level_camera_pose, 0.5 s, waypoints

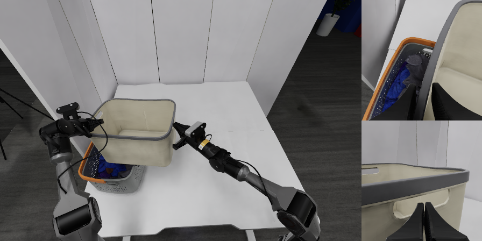R -15 558 489, -71 -3 70, 70 2 71, 0. L -384 571 501, -4 70 72, 96 -17 22, 16. Camera 968, 0 73 68, 100 0 0
R496639372429497570570502571000 L404643375496570572596483522016

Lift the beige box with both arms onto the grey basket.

R476642372422495563563500578000 L396633371495560580595479522000
